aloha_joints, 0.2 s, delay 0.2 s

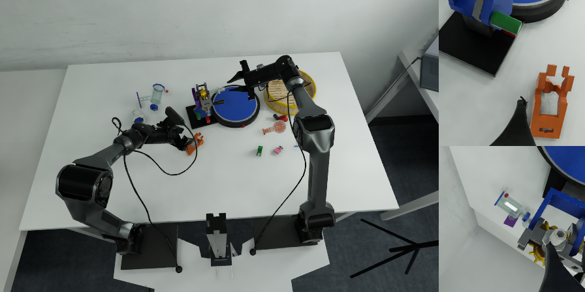R joints 4 131 -116 56 68 52, 509 -80 166, 20 79 -58, -83 -18 -53, 25. L joints -14 93 -49 -62 30 87, 338 107 98, 37 -56 -75, -79 -60 6, 56. Camera -144 -4 924, 46 -1 -89, -6 -100 -1
[-0.245, 1.618, -0.849, -1.089, 0.531, 1.517, 0.56, 0.069, 2.282, -2.033, 0.983, 1.182, 0.916, 0.25]

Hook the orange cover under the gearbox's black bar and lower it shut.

[-0.286, 1.643, -0.817, -1.053, 0.476, 1.541, 0.57, 0.069, 2.282, -2.033, 0.983, 1.182, 0.916, 0.26]
